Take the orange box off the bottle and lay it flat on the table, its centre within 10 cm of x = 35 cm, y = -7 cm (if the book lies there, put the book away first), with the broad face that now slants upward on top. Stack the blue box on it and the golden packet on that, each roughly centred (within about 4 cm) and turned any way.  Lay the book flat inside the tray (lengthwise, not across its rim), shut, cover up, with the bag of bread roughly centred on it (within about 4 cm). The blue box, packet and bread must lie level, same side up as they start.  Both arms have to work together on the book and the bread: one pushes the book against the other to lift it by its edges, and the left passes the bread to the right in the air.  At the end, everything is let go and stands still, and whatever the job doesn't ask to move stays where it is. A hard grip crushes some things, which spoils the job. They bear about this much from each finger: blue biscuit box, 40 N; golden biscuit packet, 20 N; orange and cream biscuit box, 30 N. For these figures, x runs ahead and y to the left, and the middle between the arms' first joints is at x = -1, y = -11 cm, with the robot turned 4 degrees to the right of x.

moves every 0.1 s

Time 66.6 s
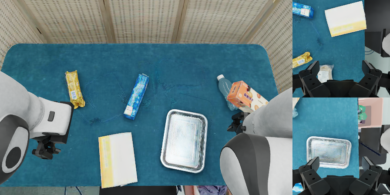C568 R560646269499600495493495400085e553558155 L436645276501600497494497400085e427559160

R494505500500499501460 L501505498500499500460
R487510500499498501460 L502511497499499500460
R475519500498497502460 L503521494498498499460
R464527501498496503460 L505530491497497499460
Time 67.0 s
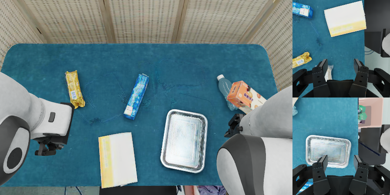C568 R557648269499600495495495400047e553558156 L436647275501600497494497400047e427559160

R460531501498496504460 L506534490497496499460
R458535501497496504460 L508537489497495498460
R458536501497497505473 L510538489497494498473
R457536501497497505488 L511539489496494497488
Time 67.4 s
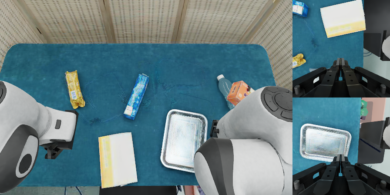C568 R546656269497600493501493400002e554556160 L436656272502600495497495400002e427558161

R456536501497497505500 L512539489496494498500
R455536500496496505500 L512539489496494498500
R455536500496496505500 L512539489496494498500
R455536500496497505499 L512540489496494498499
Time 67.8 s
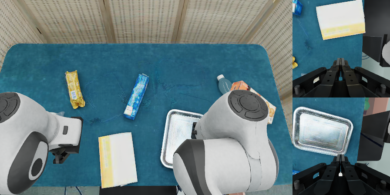C568 R534665269493599490507490401002e555554168 L437665269504600492501492400002e428557164

R455537500497497504499 L512540489495494498499
R456537500497497504499 L512540488495494498499
R456537499496497504499 L513540488495495498499
R456537499496497504499 L512540488495495498499
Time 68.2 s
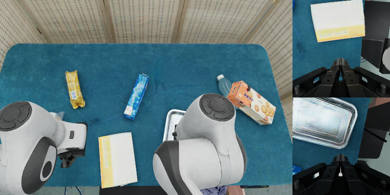C568 R522674269491599487512488401002e554551178 L439675267506599490505489401002e428555170

R456536500496497505499 L512540488495494498499
R456536501496496505499 L511540489495494499499
R456536503496496505499 L511541490496494499499
R457536503496495505499 L510541490496494499499
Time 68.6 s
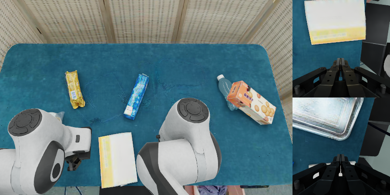C568 R511683269488598484516486402002e551551190 L441685264508599487508487401002e428553178

R460540504496495505499 L510541491495494499499
R464542503496495505499 L509540491495494499499
R468541503496495505499 L508538492495495499499
R474535503497496504499 L507532494496496499499
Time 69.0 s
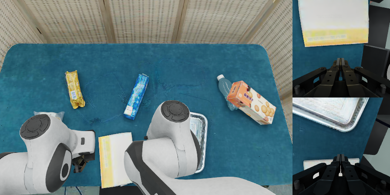C568 R502694269486597481521484404002e546552203 L442695262509598485512484402002e429551189

R478530503497497504499 L506528494496496499499
R481525502498498504499 L505523495497497499499
R483521502498498504499 L504520496497497498499
R485518501499498503499 L504517497497498498499
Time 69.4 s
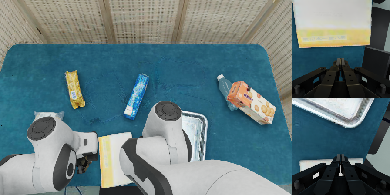C568 R498700269485596478524482405002e543554211 L443700261510598483515482403002e430550197

R487515501499498503499 L504515498498499498499
R487514501499498503499 L504514498
R488513501499499503499 L504513499498499499499
R488514501499499503499 L503513499
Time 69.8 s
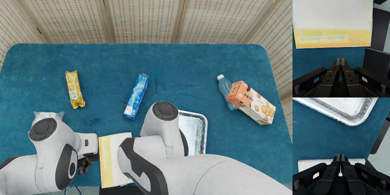C568 R497703269485596477525482405002e542555215 L443703261511598482516481403002e430551200

R488514500499499503499 L503513499
R490512500 L503511500
R491509500 L503509500
R493507500 L503507501
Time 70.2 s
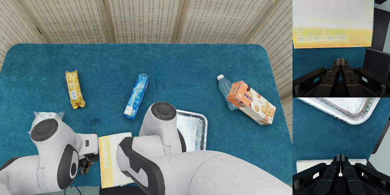C568 R496705269484596477526481405002e541556217 L443704260511598482517480403002e431551203

R493505500 L503506501
R493504500 L503506501
R493504500 L503506500
R493504500 L503506500
R494505500 L503506500
R494505500 L503506500
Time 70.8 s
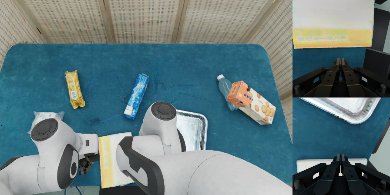C568 R495705269484596477526481405002e541556217 L443704260511598482517480403002e431551203

R495505500 L503506500
R495504500 L502505500
R495504500 L502504501
R496503500 L501502501
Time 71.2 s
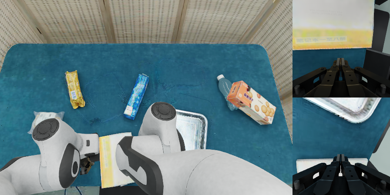C568 R495706269483596476526481405002e540557218 L444706260511598481516479404002e431551205

R497502500
R498502500
R498502500
R498502500
R498502500
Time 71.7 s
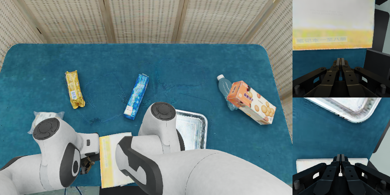C568 R494706269483596476527481405002e540557218 L444706260511597481516479404002e431551206

R498502500
R498502500
R498501500
hold
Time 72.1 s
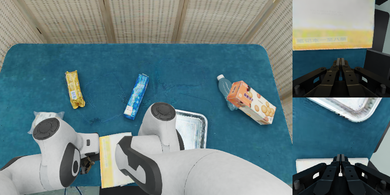C568 R494706269482596476527482405002e540557219 L444706260512597481516479404002e431551206

hold
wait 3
R500503500 L500503500
R499506500 L500506501
R498513500 L499513501
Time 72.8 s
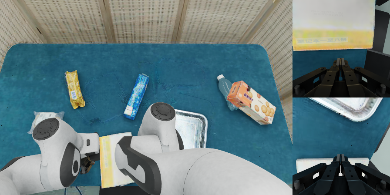C568 R494707269482596477527482405002e540557219 L444706261512598482516480403002e431551206

R497518500 L499520501
R497516500 L499519500
R497516500 L499520500
R496514501 L500519501
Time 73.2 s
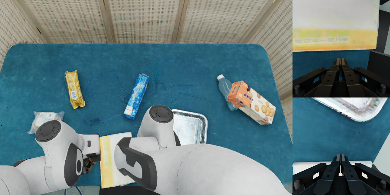C568 R493711269483596477527482405002e538559223 L444710261512598482517480403002e433552212

R497510501 L500515502
R497509501 L501513502
R497508501 L502511502
R498506501 L502508501
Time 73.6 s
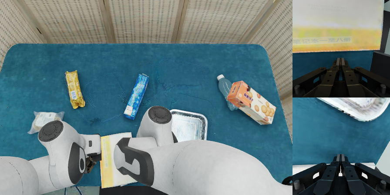C568 R492714269483596476527482405002e537561226 L444713261512598481517479404002e434553217

R497506500 L502507501
R497507500 L503507501
R497507500 L503507501
R497507501 L503507501
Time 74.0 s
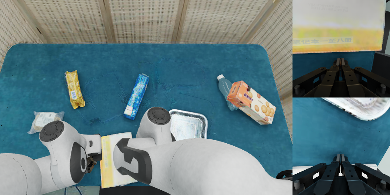C568 R492716269483596476527482405002e536562228 L444715261512597481517479404002e434554219

R498505501 L503506500
R498503501 L503505500
R499502501 L503504500
R499501501 L503504501
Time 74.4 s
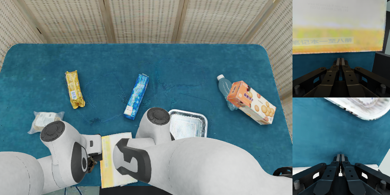C568 R492717269483596476527481405002e536562228 L444715261512597481517479404002e435554220

R499501501 L503503501
R499501501 L502503500
R499501501 L501503500
R499501501 L501502500
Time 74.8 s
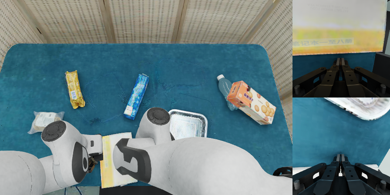C568 R492717269482596476527482405002e536562228 L445715261512597481516479404002e435554220

R499501501 L501502500
R499501501 L501502500
R499501501 L501502500
L501502500
L501502500
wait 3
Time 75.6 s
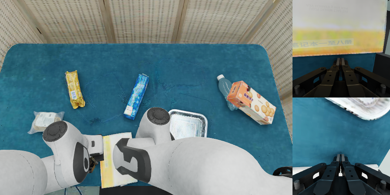C568 R492717269482596476527482405002e536562228 L445716261511597481516479404002e435555221

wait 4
L500499501
L501500501
L505500501
L508501501
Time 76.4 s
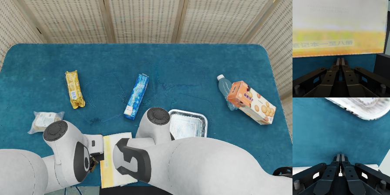C568 R492717269482596476527482405002e536562228 L446716262512597481516479404002e436555222

L510501501
R499501500 L511502501
L508502501
R498502500 L509502501
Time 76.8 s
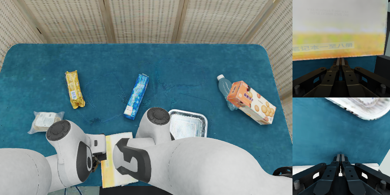C568 R492717269482596476527482405002e536562228 L448716262512597481516479403002e436555222

R498502500 L510502501
R497502500 L510502501
R496502499 L511502501
R495502499 L512502500
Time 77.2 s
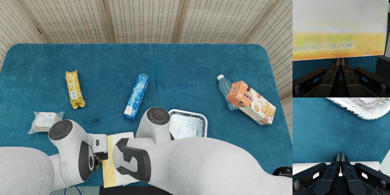C568 R491717269482596477527482405002e536562229 L449717262512597481515479403002e437555223

R495502498 L511501500
R496502498 L510501500
R496502498 L510501500
R496502498 L510501500
R496502498 L510501500
R496502498 L510501500
R496502498 L510501500
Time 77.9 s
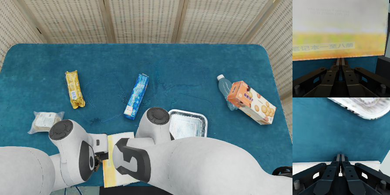C568 R491717269482596477527482405002e536562229 L449717262512597481516479403002e437555223

R496502498 L510501500
R496502498 L510501500
R496502498 L510501500
R496502498 L510501500
R496502498 L510501500
R496502498 L510501500
R496502498 L510501500
R496502498 L510501500
R494502498 L510501500
R492502498 L511501501
R490500498 L512500501
R487499498 L513499502
R486494498 L514496502
R485490498 L515493502
R485481498 L515486502
R485473498 L515478502
